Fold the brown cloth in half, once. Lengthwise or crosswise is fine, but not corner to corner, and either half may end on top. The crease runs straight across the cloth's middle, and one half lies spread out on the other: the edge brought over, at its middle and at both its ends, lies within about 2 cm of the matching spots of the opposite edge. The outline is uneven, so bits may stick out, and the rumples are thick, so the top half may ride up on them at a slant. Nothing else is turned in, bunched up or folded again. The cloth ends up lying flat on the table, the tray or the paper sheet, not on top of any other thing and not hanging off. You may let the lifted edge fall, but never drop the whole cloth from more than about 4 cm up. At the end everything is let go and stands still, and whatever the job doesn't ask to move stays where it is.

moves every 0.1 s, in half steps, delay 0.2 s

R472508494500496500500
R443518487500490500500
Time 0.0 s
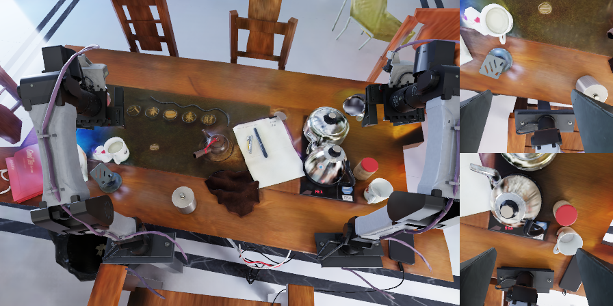C561 R604654357497589546600501505087 L414652356500588548600500500087

R423522480500488500500
R444506477504494498500
R446502477506498499495
R440508477506496499495
R428516476504494500500
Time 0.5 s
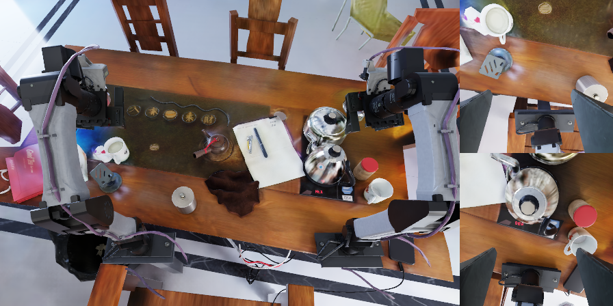C561 R592659356493590543599501514086 L414652356500588548600500500087

R448510480
R449510482506500500500
R444514479506498499500
R430518476506494499500
R451512482
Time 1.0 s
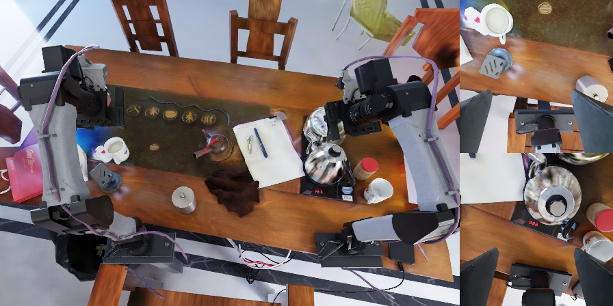C561 R578664352490590542598501522083 L414652356500588548600500500087

R453512484506500500494
R445516481506498500494
R432522478504494500500
R451514484
R453516486504500502500
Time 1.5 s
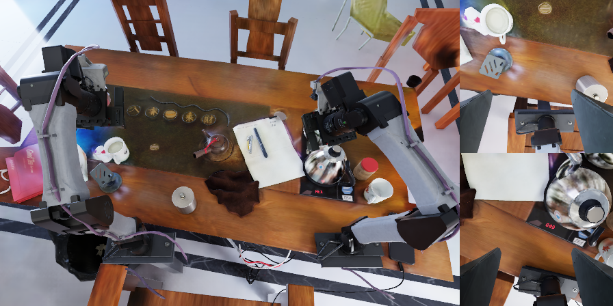C561 R564669348488590541595499530077 L414652356500588548600500500087

R443524487504498500500
R431534482502494500500
R449528490
R451532490498498498493
R443532491500496498493
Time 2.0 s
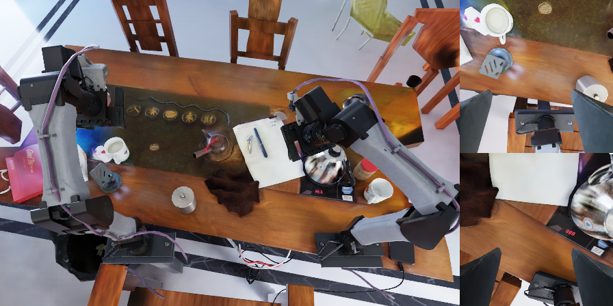C561 R550673344483590541593500537077 L414652356500588548600500500087

R429538486500492498500
R449532490
R449534488500496496500
R443534489502496498500
R431542486502492498500
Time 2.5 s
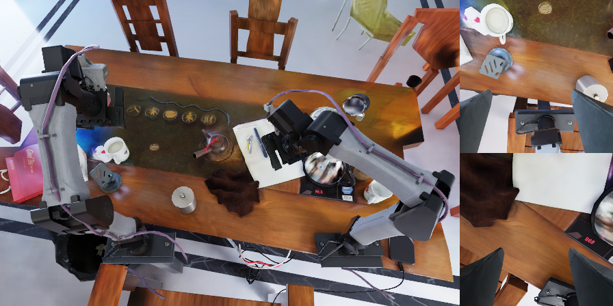C561 R538680341481590539590500543071 L414652356500588548600500500087

R453534490
R453534490500496496492
R445536489500496498492
R429542486502492498495
R450528492
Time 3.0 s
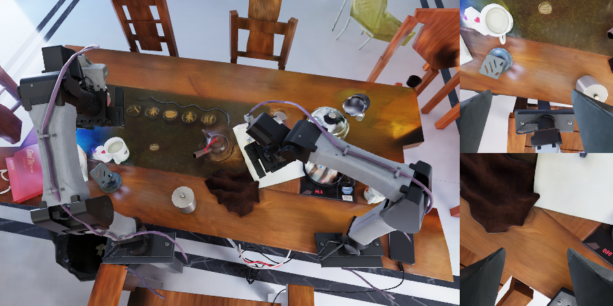C561 R526687338480591537587500549065 L414652356500588548600500500087

R448524494502496500495
R440522497504496502495
R424530494504492502500
R418532491504490504495
R420526493504492504500
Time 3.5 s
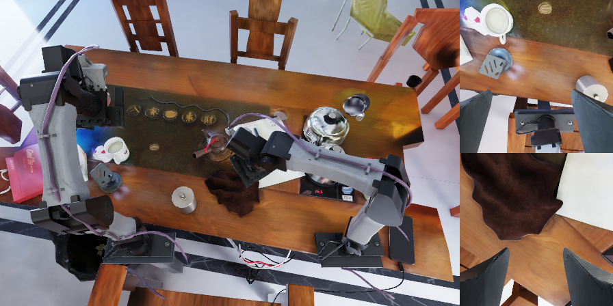C561 R515696334480592534584498554058 L414652356500588548600500500087

R426520494505494506500
R442510499505496506500
R452506500505496506500
R453502504505498506500
R453502504505498506500
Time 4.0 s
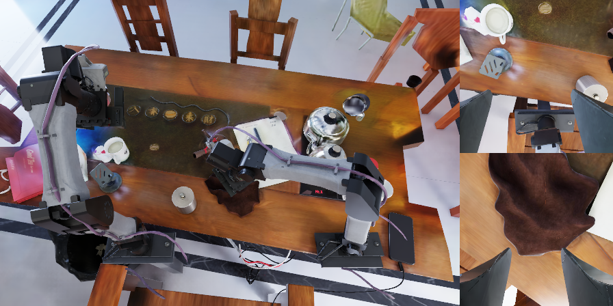C561 R503705331479592532580498560054 L414652356500588548600500500087

R458502503504498504500
R462500503504498504500
R464496503503498506500
R468496503505498506500
R466496503505498506500
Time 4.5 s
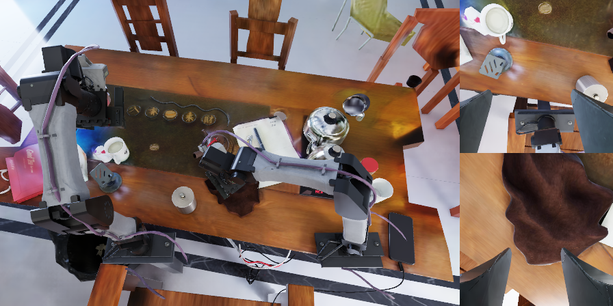C561 R498708330478592531578498562054 L414652356500588548600500500087

R466496503503498506500
R469496505504498504500
R475492506503500506500
R477490506503500506500
R480488504503500506500
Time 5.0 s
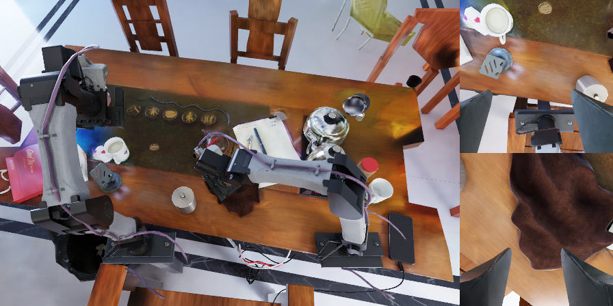C561 R495710330478592531578498563054 L414652356500588548600500500087

R480488504503500506500
R480488504503500506500
R480488504503500506500
R486490505
R492494503
hold
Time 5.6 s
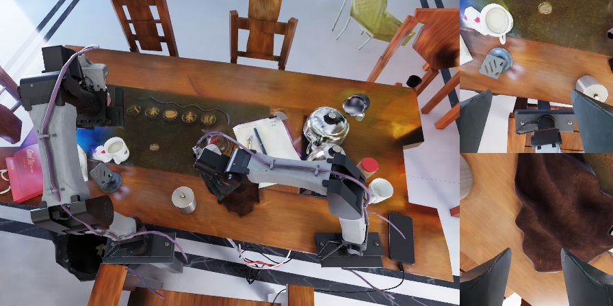C561 R493709330475592531577499563054 L414652356500588548600500500087

hold
hold
hold
R491522483496500496482
R485542465491498491482
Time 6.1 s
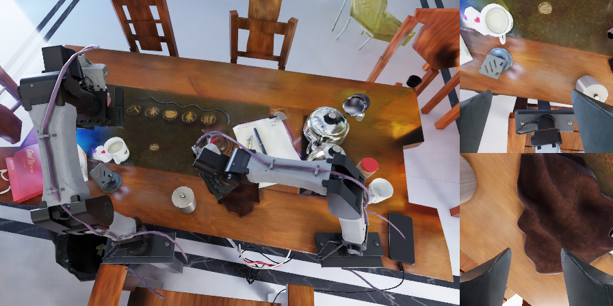C561 R493708330475591532578499563054 L414652356500588548600500500087

R485560461489498489484
R493566465487498489493
R498556480490500495500
R499548488492500499500
R507540489494500498500
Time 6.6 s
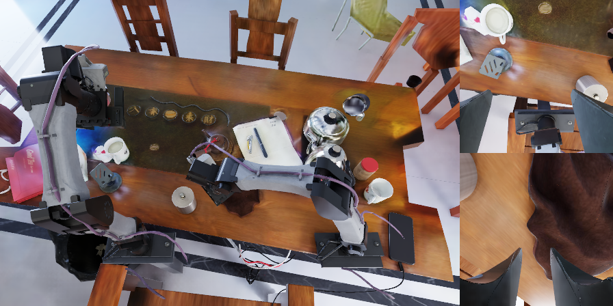C561 R489717326479593529577497564030 L414652356500588548600500500087

R521546484493500493500
R523546484493498491500
R525542484493498491500
R523532486493498491493
R523528486493498491493
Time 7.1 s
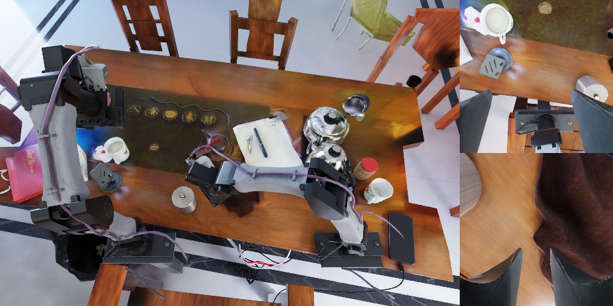C561 R487722326477593529577499564030 L414652356500588548600500500087

R521524486493498491500
R521524486493498493500
R521522486493498493500
R521522486493498493500
R517516489495498494476
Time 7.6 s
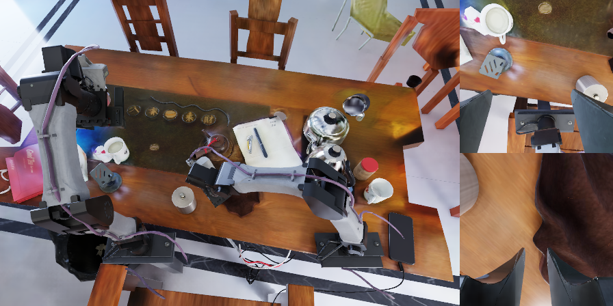C561 R487723326477593529577499564024 L414652356500588548600500500087

R511508493496498496476
R506504497498500498491
R506504497498500498492
R506502499500500498492
R504502500
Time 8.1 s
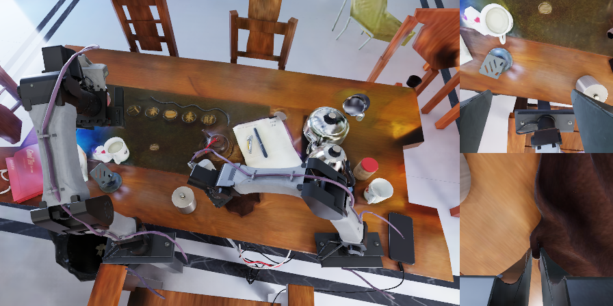C561 R489725324479594526577499564009 L414652356500588548600500500087

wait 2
R500486498498500502492
R496472496
R494454498495500508492
R484434499493500515492
R478414504490500525492
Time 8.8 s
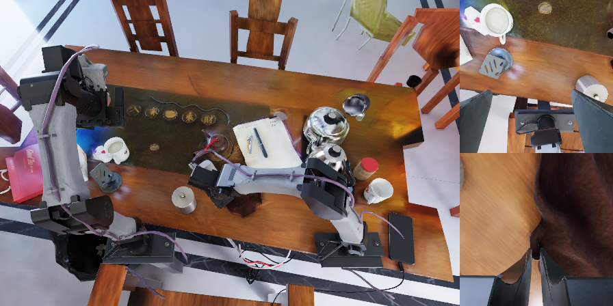C561 R491726323482595525577498564009 L414652356500588548600500500087

R471392506487500533492
R471398512491502533492
R471412514498502528492
R471432512502500522492
R473442510503500518492
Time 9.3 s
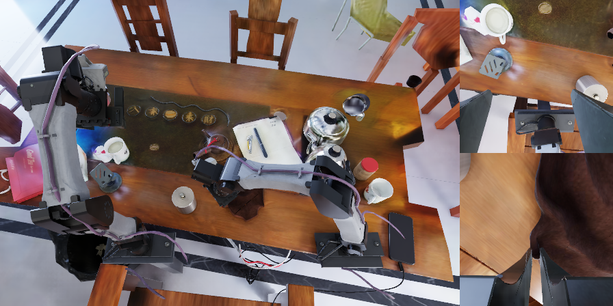C561 R492720322478596517577506564009 L414652356500588548600500500087

R475444512504500518492
R475444512504500518492
R477448512505500516492
R481460512505500512492
R491480507503500506492
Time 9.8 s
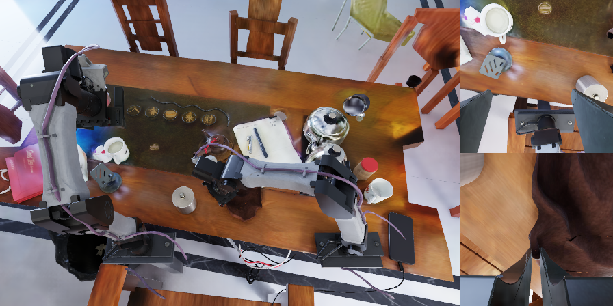C561 R491716322474595516576510564008 L414652356500588548600500500087

hold
R502506502
R502506502
R502506500
R502506500
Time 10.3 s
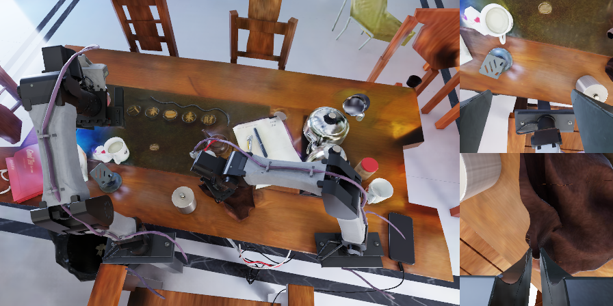C561 R489712323469594518576513564008 L414652356500588548600500500087

R502506500
R502506500
R502506500
R502506500
R502506500
R511480507485500507492
R521456516473498516492
R534444525462496523492
R538438521457492529492
R545450516455488530492
R553470508452484528492
R561490511452482526492
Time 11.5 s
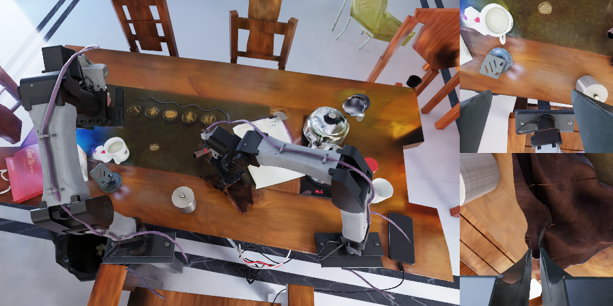C561 R493704332459591505575531558008 L414652356500588548600500500087

R563498515454480526492
R540498497466482521492
R536510499474484518492
R542526503479486512492
R550542508481488506492
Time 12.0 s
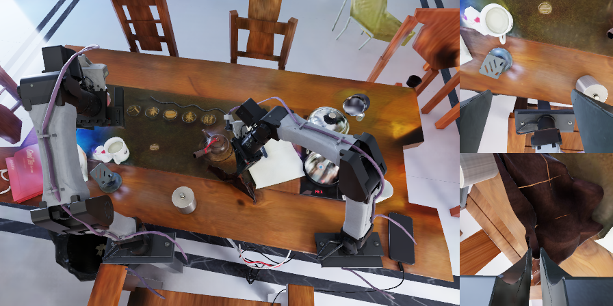C561 R505701341446583485567554551008 L414652356500588548600500500087

R555554519484492503492
R551564514484492499492
R546566508484490499492
R530556496486492497493
R527552492486492497493
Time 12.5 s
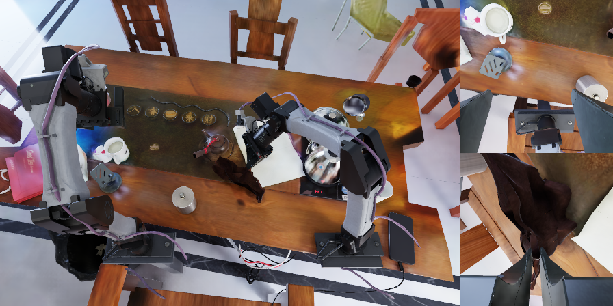C561 R514705348442579481562558552008 L414652356500588548600500500087

R523550492486494499493
R525550494484496499493
R521548492484496497493
R515544489486496499493
R511540487486496499493
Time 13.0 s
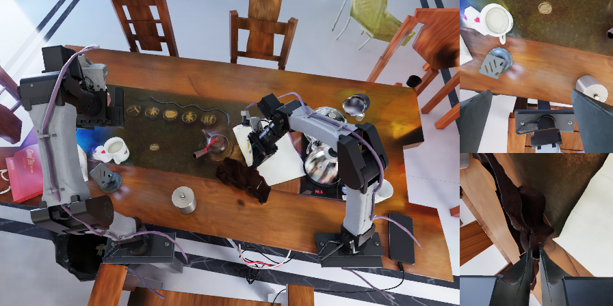C561 R519710352443579480562558553008 L414652356500588548600500500087

R511540487486498499493
R511542489486498499493
R511542489486498499493
R511540487486498499493
R507536485486498499493
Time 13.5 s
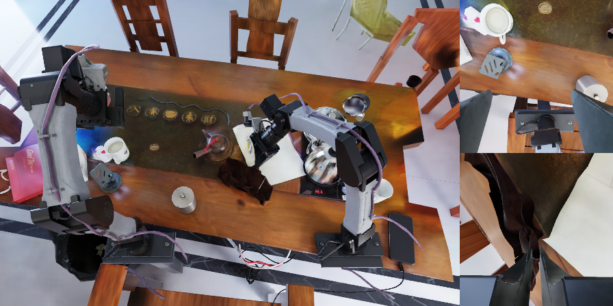C561 R521713353443580479562558553008 L414652356500588548600500500087

R503532482486498499493
R502528480486498501493
R502528480486498501493
R502528480484498499493
R502526480484498499493
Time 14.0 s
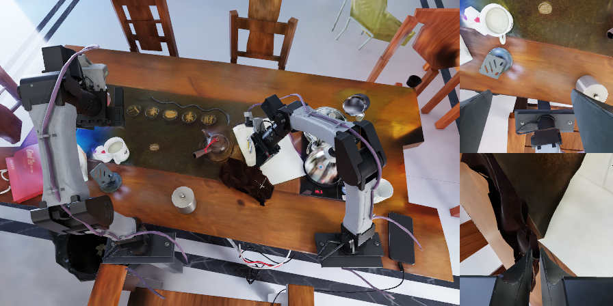C561 R522714354443580479561558554008 L414652356500588548600500500087

R501522484486500499493
R503510486492500501493
R503502492
hold
hold
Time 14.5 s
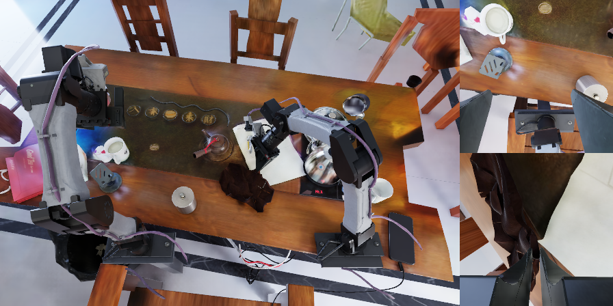C561 R523718352443578474561561550008 L414652356500588548600500500087

hold
hold
R494476498509502491493
R489452491519502484493
R483428493532504477493
R474400496542506473493
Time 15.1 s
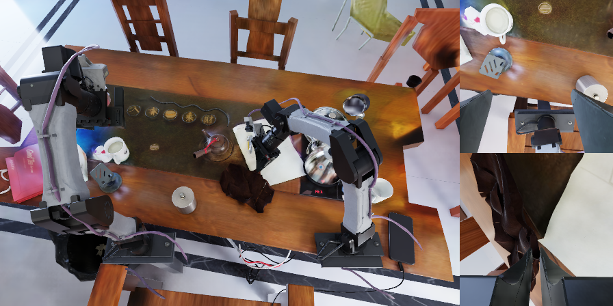C561 R523718351445579474562560550008 L414652356500588548600500500087

R472384504550508474493
R473382512554510474493
R475388512556512475493
R475392510558512475493
R473396508558512475493
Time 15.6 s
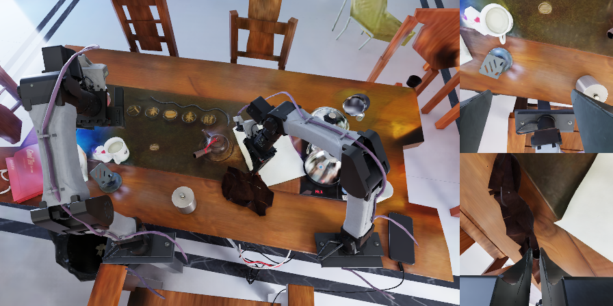C561 R519704345461591488570538560008 L414652356500588548600500500087

R471396506560514477493
R466416501558514481493
R460436497555514485493
R459460491547514488493
R455476490541512489493
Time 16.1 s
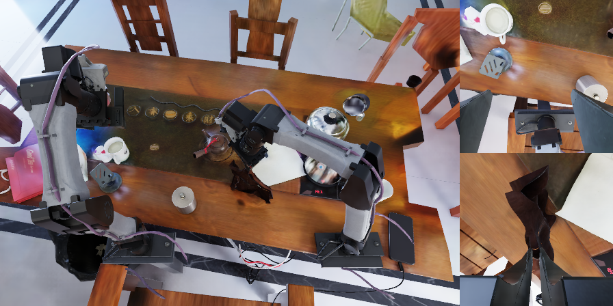C561 R512691340478596514573507568007 L414652356500588548600500500087

R468486501531514493493
R472498504523512494493
R472496502520512498493
R468494501518510499493
R472490502516508501493
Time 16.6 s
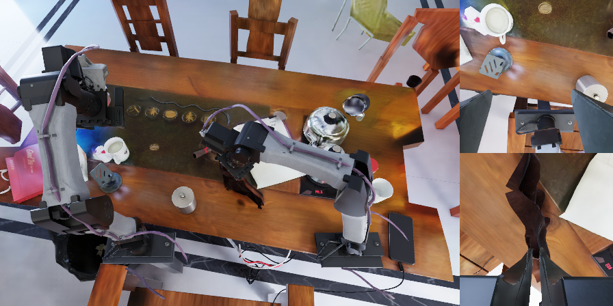C561 R505690334485595528573492568007 L414652356500588548600500500087

R474490502516508501493
R478492504514508501493
R478494504514508503493
R478494504514506503493
R478494504514506503493
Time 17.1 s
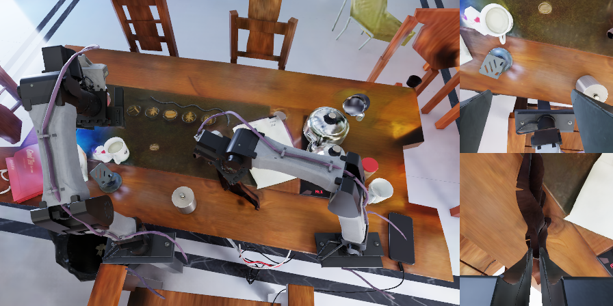C561 R502692332487594531574488566007 L414652356500588548600500500087

R476498502512506503493
R477496506512506503493
R479490508512506505493
R481486510514504505493
R483484513514504505493
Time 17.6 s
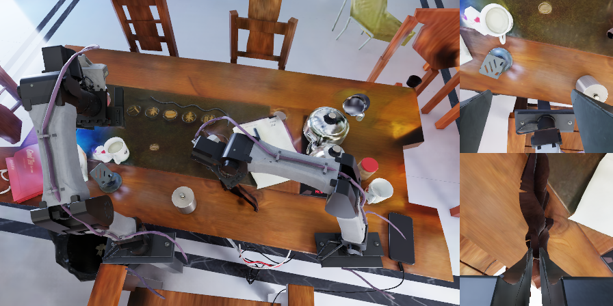C561 R501694330489594531574487566007 L414652356500588548600500500087

R483482513513504507493
R483482513511504507493
R485486511510504505493
R489490507508504503493
R496498504
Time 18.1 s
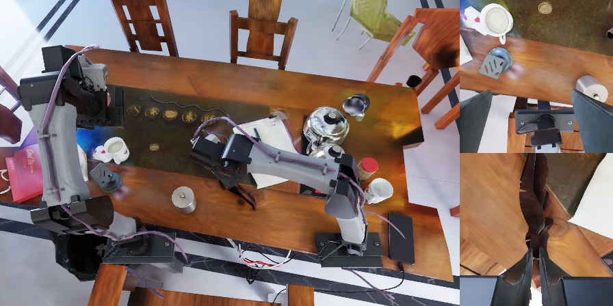C561 R499693331488593534575486565007 L414652356500588548600500500087

hold
hold
hold
hold
hold
